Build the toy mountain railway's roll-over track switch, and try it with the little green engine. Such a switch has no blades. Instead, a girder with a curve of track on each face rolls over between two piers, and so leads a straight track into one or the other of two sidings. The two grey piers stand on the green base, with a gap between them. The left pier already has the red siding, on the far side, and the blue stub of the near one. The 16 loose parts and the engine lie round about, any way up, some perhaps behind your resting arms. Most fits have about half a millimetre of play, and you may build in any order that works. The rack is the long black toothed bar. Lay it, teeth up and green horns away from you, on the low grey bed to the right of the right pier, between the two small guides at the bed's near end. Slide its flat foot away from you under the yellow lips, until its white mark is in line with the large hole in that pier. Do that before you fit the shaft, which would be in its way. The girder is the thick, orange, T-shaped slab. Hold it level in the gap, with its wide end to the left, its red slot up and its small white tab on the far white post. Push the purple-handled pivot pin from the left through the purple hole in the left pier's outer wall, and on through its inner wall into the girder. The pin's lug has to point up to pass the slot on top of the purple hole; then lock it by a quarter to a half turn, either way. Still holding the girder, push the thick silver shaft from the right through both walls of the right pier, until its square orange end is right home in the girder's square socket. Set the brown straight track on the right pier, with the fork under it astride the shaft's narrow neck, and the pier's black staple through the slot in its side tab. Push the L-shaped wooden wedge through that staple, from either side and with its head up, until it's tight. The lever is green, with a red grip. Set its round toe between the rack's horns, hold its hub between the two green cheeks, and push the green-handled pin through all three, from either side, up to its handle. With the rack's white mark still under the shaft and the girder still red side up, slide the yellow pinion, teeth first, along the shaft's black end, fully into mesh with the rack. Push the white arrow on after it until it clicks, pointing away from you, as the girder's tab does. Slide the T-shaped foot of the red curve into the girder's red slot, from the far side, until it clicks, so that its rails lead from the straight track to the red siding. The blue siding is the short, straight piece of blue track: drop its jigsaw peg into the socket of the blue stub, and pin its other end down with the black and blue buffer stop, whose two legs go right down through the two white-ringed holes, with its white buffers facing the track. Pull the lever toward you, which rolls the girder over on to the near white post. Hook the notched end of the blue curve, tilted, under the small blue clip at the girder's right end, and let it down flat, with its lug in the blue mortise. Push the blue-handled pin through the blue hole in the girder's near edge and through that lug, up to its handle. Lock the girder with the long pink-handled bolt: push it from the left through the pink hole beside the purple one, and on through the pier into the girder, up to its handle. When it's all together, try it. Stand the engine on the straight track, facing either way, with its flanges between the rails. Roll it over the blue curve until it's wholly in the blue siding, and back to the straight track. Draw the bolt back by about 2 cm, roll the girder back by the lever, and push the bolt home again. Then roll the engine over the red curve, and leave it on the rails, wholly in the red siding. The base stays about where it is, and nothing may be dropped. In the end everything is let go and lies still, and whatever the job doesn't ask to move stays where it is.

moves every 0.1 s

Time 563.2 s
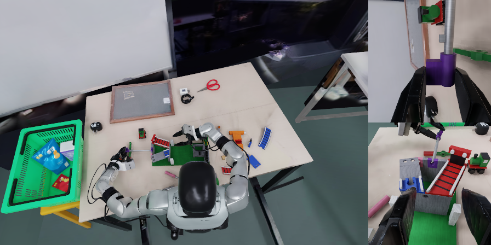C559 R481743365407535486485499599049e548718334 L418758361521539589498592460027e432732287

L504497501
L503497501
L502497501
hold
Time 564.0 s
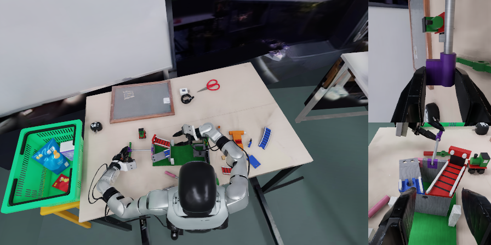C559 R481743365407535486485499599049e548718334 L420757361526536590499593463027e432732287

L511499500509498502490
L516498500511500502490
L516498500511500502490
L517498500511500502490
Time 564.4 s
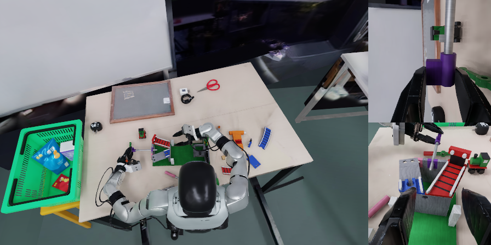C559 R481743365407535486485499599049e548718334 L426757361524523594500597476027e437738282

L517499499511500503490
L517499499511501503490
L512499499507501503490
L512500499505501502490
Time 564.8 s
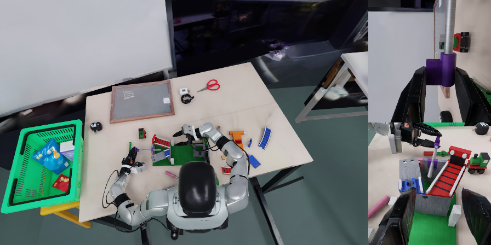C559 R481743365407535486485499599049e548718334 L431757361523512597499599488027e440742280

L512501499505501502490
L513501499506501501490
L511501499505501502490
L511501499504501502490
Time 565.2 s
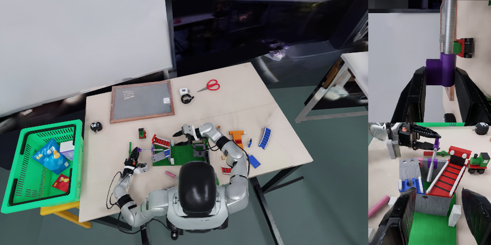C559 R481743365407535486485499599049e548718334 L433757361522506597499600494027e443743279

L512501499504502502490
L513501499504502501490
L511502499504502501490
L509502499
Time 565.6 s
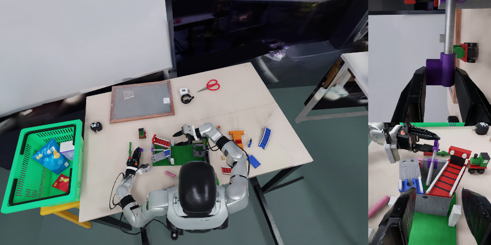C559 R481743365407535486485499599049e548718334 L435756361522501598498600499027e444744279

L507502499
L506502500
L506502500
L506502499
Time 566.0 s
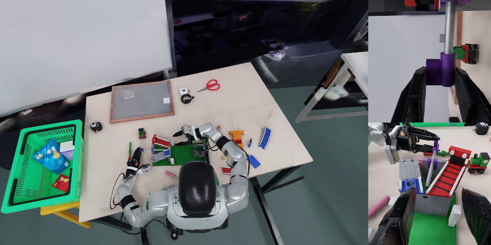C559 R481743365407535486485499599049e548718334 L436756361523500597498600501027e444745279

L504502499
L503502499
L502502499
L502502499
L502502499
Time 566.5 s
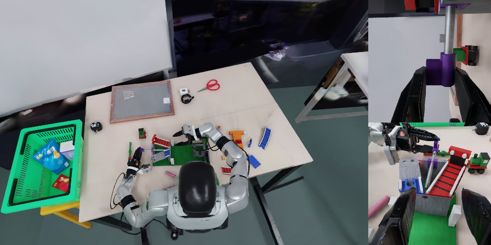C559 R481743365407535486485499599049e548718334 L437756361523500597497600501027e445745279

L501502499
hold
hold
R509494507498505502511
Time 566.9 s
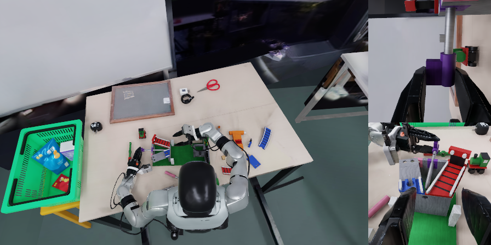C559 R482743366407535487486499599051e549717334 L437756361524500597497600501027e445745279

R518488514497511503511
R531482523493519505506
R538480526489524507500
R546483530486529507500
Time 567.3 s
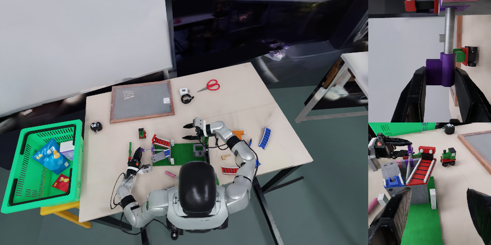C559 R495737376405531509512507599060e559715332 L437756361524500597497600501027e445745279

R550487531485531507500
R554495530485532505500
R558501528485532503500
R560509522484532500500
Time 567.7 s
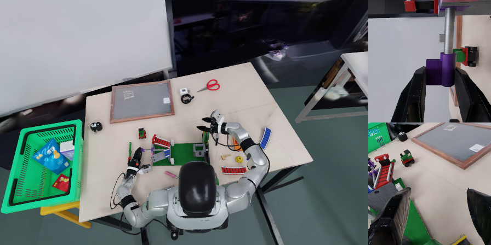C559 R517737388416533543551524583060e570713326 L437756361524500597497600501027e445745279

R561515518484532498500
R561522509484531494500
R562527504485530492500
R560532494485529489500e516504480
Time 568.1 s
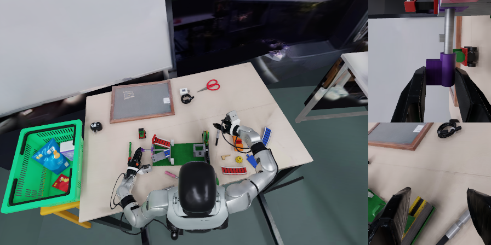C559 R537743392437547563578531555060e577712321 L437756361524500597497600501027e445745279

R557535488485528487500e514506480
R550533481487525484500
R545529479489522483500
R532524478491516485500
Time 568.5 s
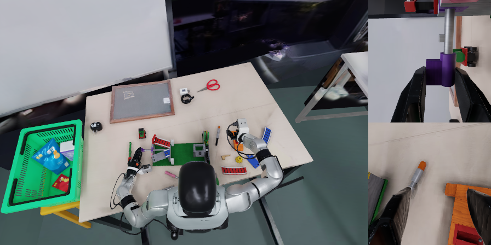C559 R559758386474568568597519518060e582714313 L437756361524500597497600501027e445745279

R523519481493512488500
R517516483495509489500
R515515483496508490500
R513514484496508490500
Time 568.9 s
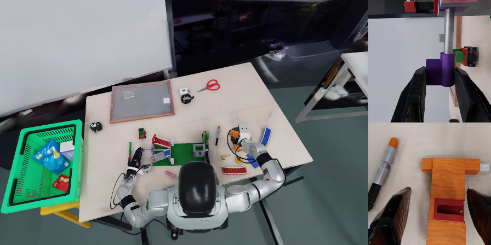C559 R564763381489575566599508507060e583714310 L437756361524500597497600501027e445745279

R511513484496507490500
R507509489498504493500e501509494
R503505493499501497500e500508495
R502500499
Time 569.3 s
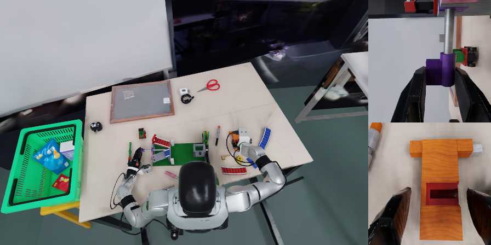C559 R566767377499577563600501501060e584716309 L437757361524500597497600501027e445745279

R502498500
R501501498
R502501498
R502501499
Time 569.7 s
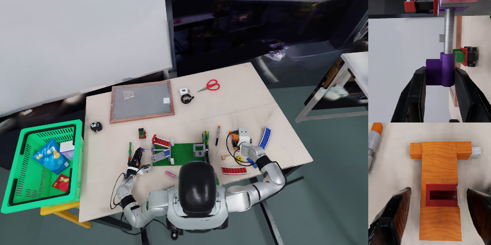C559 R566766377499577564600500501060e584717308 L437757361524500597497600501027e445745279

hold
hold
hold
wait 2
R500505505
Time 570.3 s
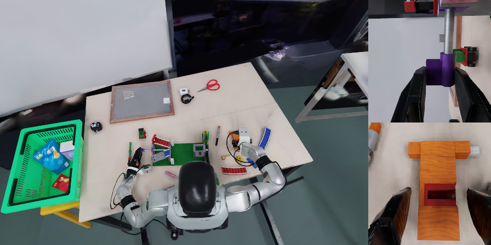C559 R567767377499577564600500501060e584717309 L437757361524500597497600501027e445745279

R500510509
R501512511
R503511509
R502509508
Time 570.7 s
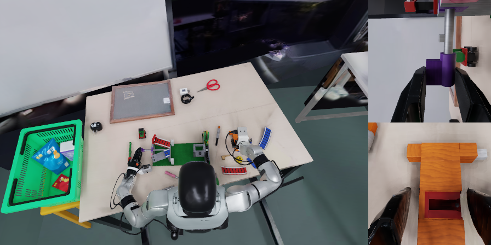C559 R566770380499577563600500502060e582719311 L437757361524500597497600501027e445745279

R502507508
R501506507
R501506507
R500506507
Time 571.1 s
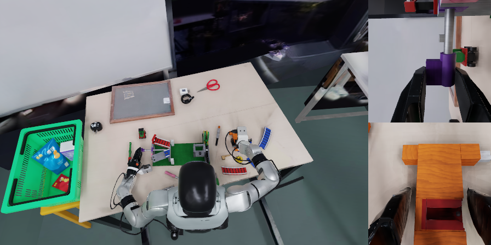C559 R567773382500577563600500501060e580720313 L437757361524500597497600501027e445745279

R500504506
R501503505
R500502503
R499501503
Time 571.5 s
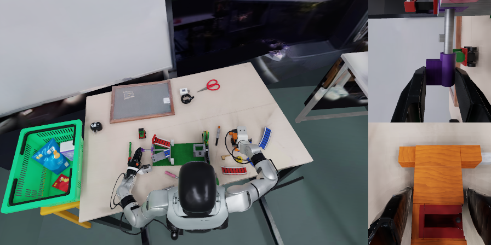C559 R567774383500577563600499501060e579721314 L437757361524500597497600501027e445745279

R499500502
R499500502
R499499502500500500460
R499499502500500500460
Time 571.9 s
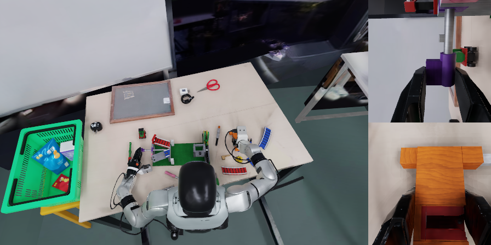C559 R567774383500577563600499501045e579721314 L437757361524500597497600501027e445745279

R499500501500500500460
R499500500500500500460
R499500500500500500460
R499500500500500500460
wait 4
R499490499
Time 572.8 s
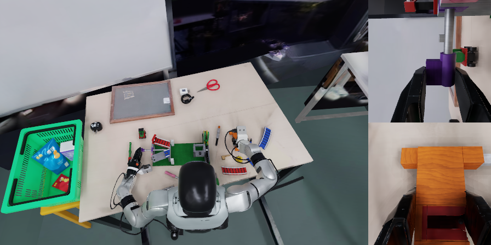C559 R567773383500577563600499501044e579720314 L437757361524500597497600501027e445745279

R499480498
R490466495501495502490
R482457494503491503490
R468452491504484505490
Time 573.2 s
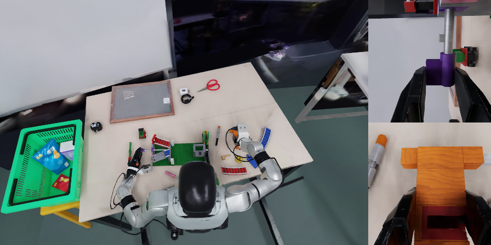C559 R566764382498577564600499505044e582716312 L437757361524500597497600501027e445745279

R457450490505479507490
R450451488505475508490
R447453486505473508490
R445458485505471507490e498493504
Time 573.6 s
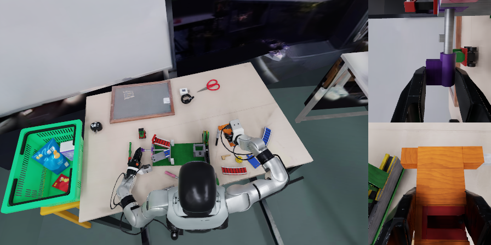C559 R548746378470571564593507536044e584709312 L437757361524500597497600501027e445745279

R444461484505470506490e495497509
R443467484505468504490
R443471484506467503490
R440484482505465502490
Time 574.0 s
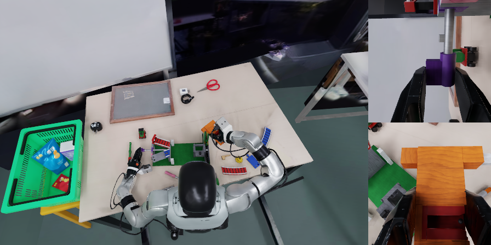C559 R526733372442564550570509570044e580708317 L437757361524500597497600501027e445745279

R440493481504465500490
R441504482504465498490
R443512483504466496490
R447522487504468495490
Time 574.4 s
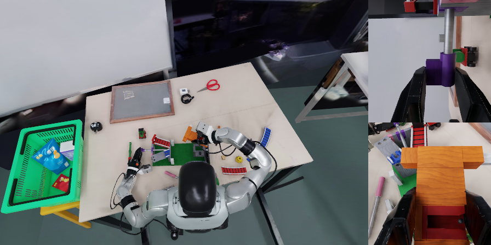C559 R503734364425563522532505595044e570709327 L437757361524500597497600501027e445745279

R449527489504470494490
R459531492504476494490
R468533495503481494490
R483529500503489496490
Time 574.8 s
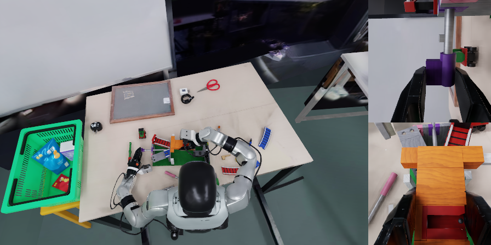C559 R487745359426567501502501600044e558712333 L437757361524500597497600501027e445745279

R492523502502494498490
R498512503
R499505501
hold
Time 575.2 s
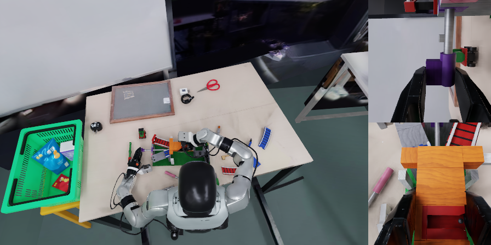C559 R486750360427568499499500600044e556714334 L437757361524500597497600501027e445745279

hold
hold
R500502501
R500504501
R500505501
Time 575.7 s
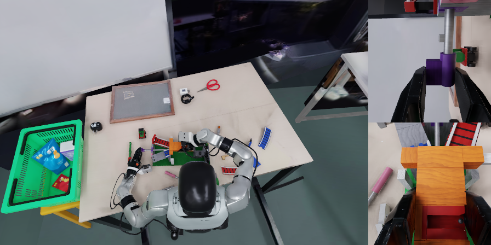C559 R486751360426568499499500600044e556714333 L437757361524500597497600501027e445745279

R499506500
R500504500
R502502501
R502501501
